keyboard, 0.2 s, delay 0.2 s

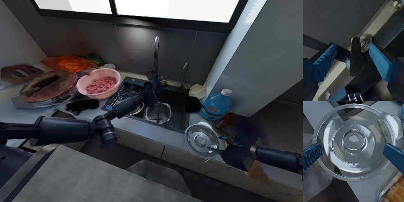R 331 559 173, -36 81 47, 80 1 60, 88. L 65 526 658, 33 46 82, 48 67 -57, 46. Base. Head 17 50. Camera 661, -1 77 64, 100 1 0

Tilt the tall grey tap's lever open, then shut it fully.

L> a12 r16 s29 x1
